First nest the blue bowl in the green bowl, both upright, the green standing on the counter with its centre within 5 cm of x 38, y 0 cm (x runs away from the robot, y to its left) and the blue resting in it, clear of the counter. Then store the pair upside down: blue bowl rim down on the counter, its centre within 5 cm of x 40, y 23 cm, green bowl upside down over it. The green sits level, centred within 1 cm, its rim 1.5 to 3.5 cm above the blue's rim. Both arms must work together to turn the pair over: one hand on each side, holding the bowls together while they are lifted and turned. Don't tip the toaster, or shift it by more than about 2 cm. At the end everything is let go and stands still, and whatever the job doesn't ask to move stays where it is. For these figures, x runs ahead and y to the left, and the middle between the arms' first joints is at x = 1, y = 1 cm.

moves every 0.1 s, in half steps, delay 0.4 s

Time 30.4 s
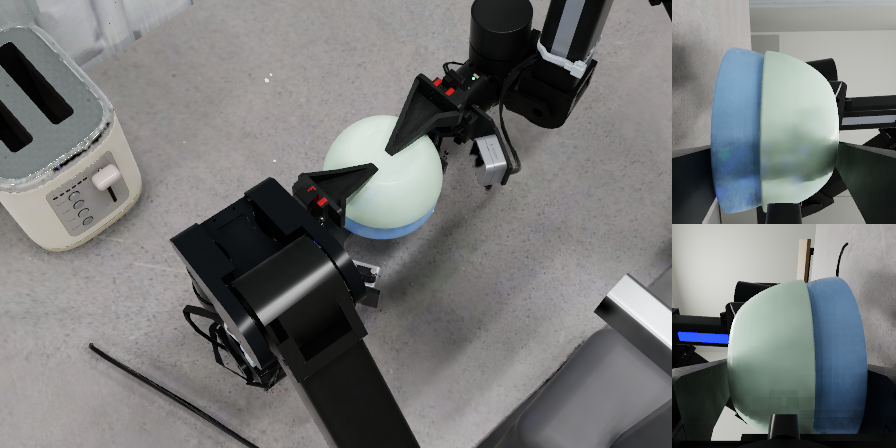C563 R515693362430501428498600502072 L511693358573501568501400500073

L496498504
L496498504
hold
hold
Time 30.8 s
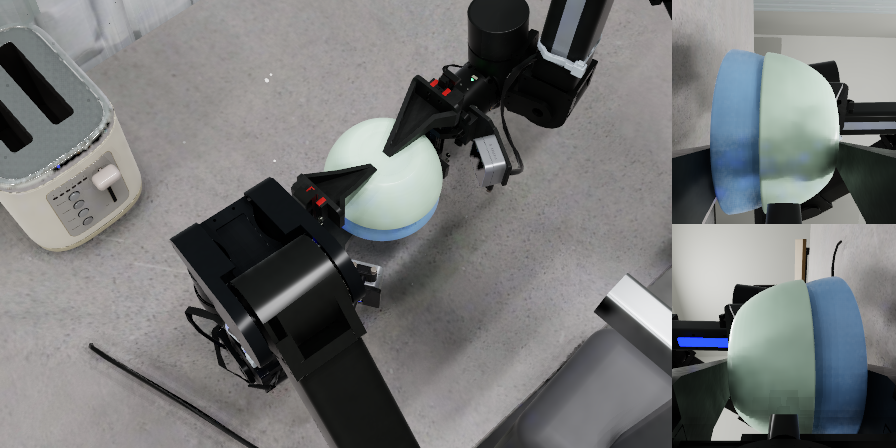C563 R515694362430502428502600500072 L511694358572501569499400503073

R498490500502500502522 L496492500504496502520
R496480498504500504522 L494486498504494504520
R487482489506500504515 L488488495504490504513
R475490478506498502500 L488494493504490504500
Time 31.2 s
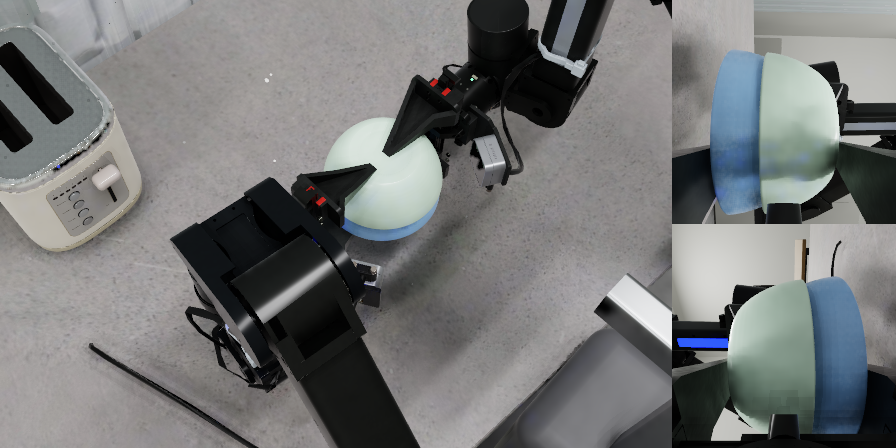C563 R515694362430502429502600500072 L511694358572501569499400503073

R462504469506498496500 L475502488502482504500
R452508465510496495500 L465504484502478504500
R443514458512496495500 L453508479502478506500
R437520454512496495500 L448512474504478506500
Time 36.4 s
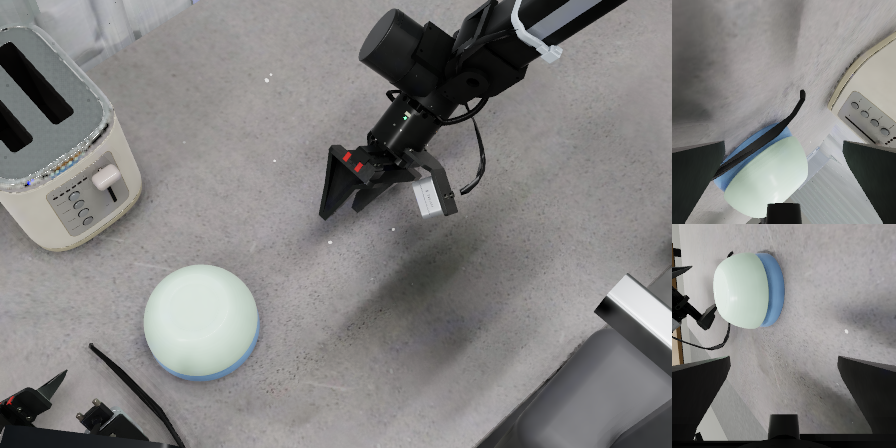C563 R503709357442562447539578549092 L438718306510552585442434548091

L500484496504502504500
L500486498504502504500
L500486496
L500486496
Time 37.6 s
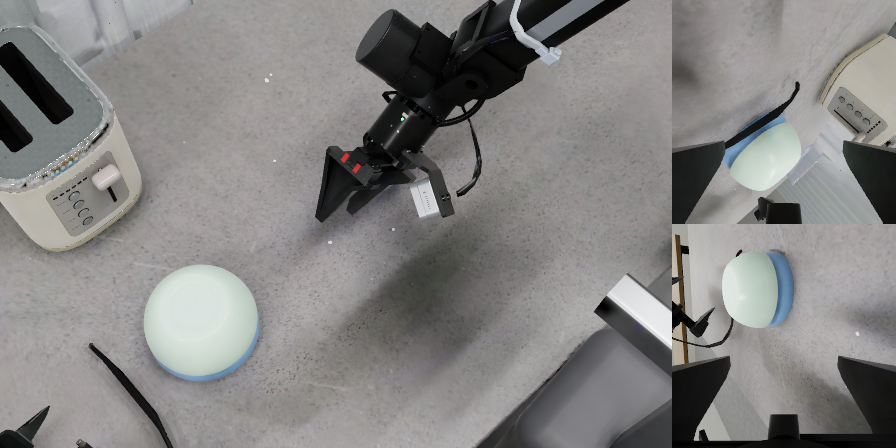C563 R502708356441560446536579549092 L437711295507552585440434545091

L499494510
L499494508
L500496506
L500496504
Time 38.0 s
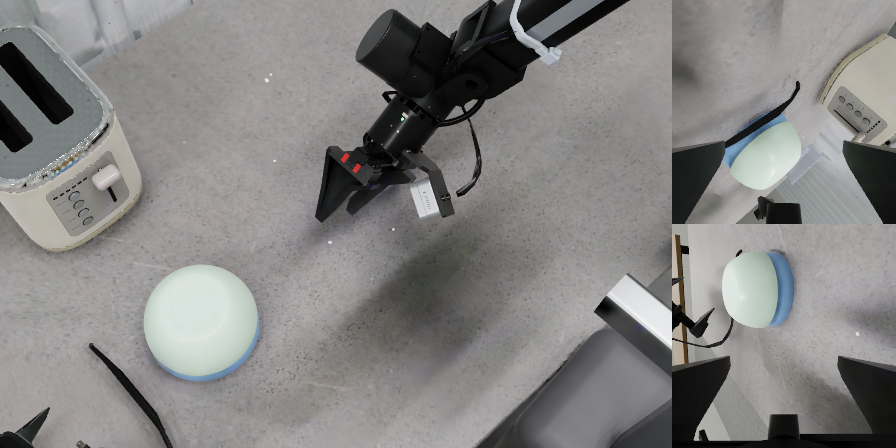C563 R502708356441560446536579549092 L437711295507551585440434545091

hold
hold
hold
hold
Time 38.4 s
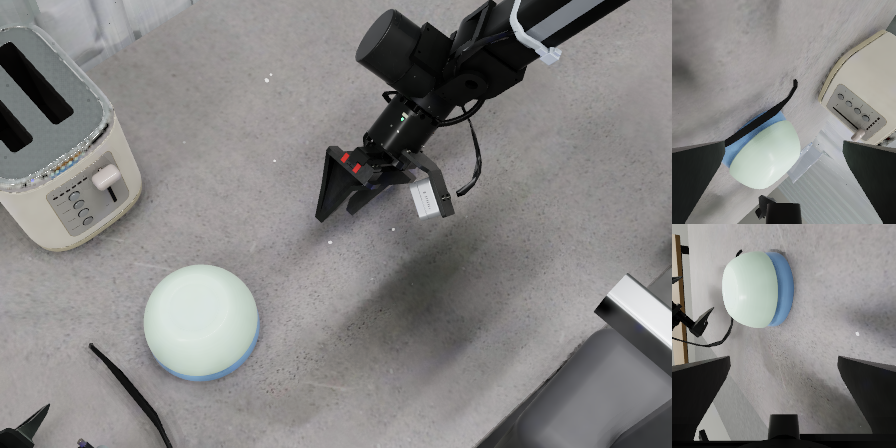C563 R502708356441560446536579549092 L437711296508551586441433545091

hold
hold
hold
hold
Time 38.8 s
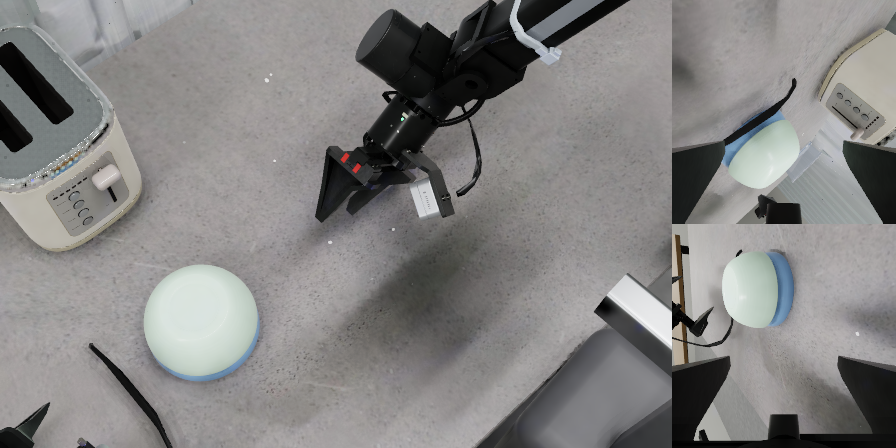C563 R502708356441560446536579549092 L437710296508550586441433545091

hold
hold
hold
hold
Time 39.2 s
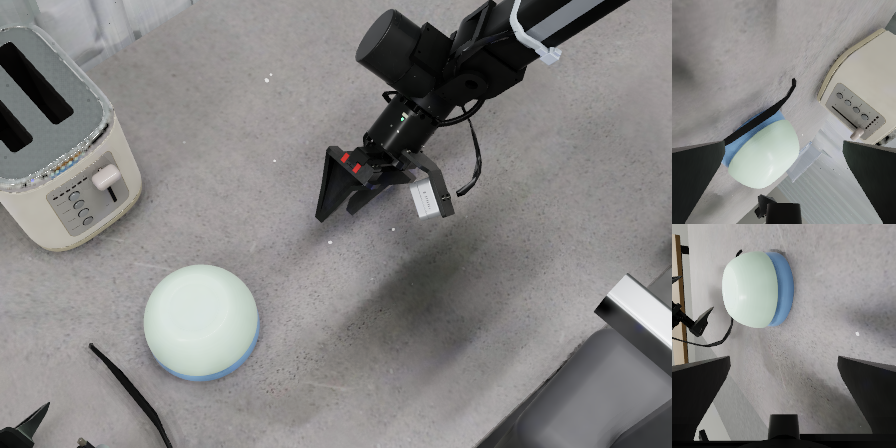C563 R502708356441560446536579549092 L437710296508550586441433545091

hold
hold
hold
hold
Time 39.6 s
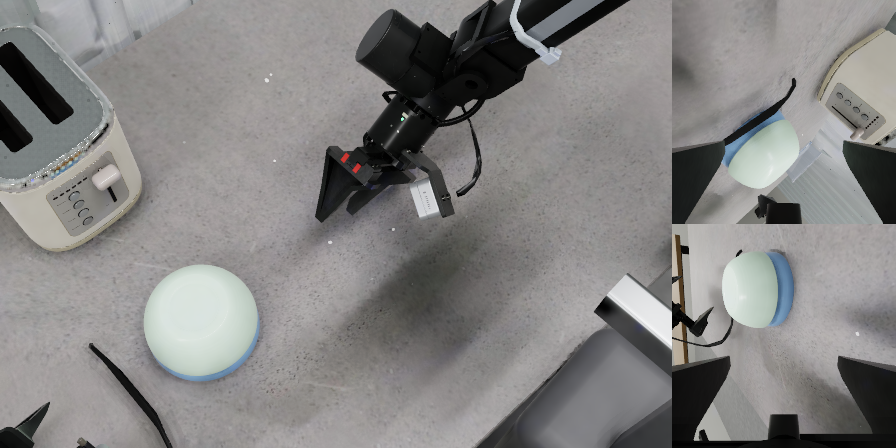C563 R502708356441560446536579549092 L437710296508550586441433545091

done
